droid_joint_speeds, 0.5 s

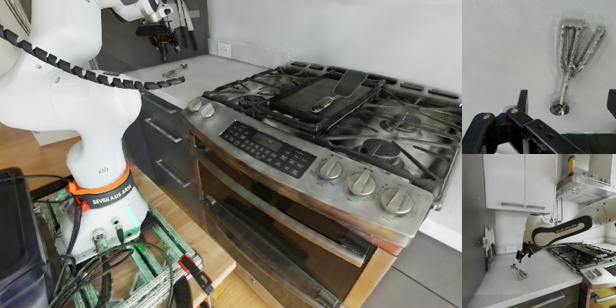R joints 52 38 -3 -71 -13 128 24, 562 601 118, 35 12 -93, -50 87 -7, 83. Camera -56 -513 371, 55 60 -59, 73 -69 -2

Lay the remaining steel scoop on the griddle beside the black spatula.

[-0.01, 0.05, 0.01, -0.04, -0.01, 0.10, 0.04, 0.06]
